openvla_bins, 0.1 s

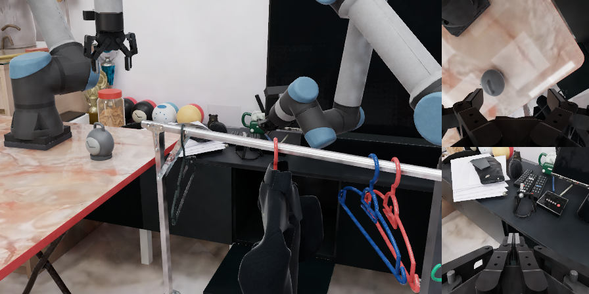R 153 -55 1661, -26 35 90, 94 -11 31, 1. L -301 -215 1437, -1 95 32, 83 -17 53, 85. Camera 1213, 0 -95 -32

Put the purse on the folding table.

128 128 128 128 128 128 1 132 126 127 128 128 128 254
